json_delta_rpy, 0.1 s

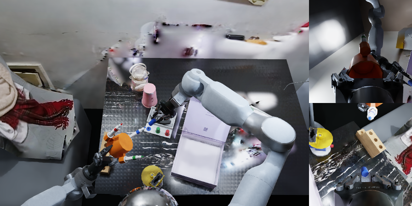R 501 -3 234, -16 53 -83, 62 71 33, 20. L 337 133 321, 43 -68 59, 23 -55 -80, 84. Camera -31 -5 1344, 49 0 -87, 3 -100 1

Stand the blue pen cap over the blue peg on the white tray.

{"right": {"position": {"x": 5.0, "y": 2.8, "z": -14.5}, "rotation": {"roll": -3.0, "pitch": -0.9, "yaw": -0.2}, "grip": 0.00}, "left": {"position": {"x": -0.4, "y": -0.5, "z": -0.2}, "grip": 0.42}}
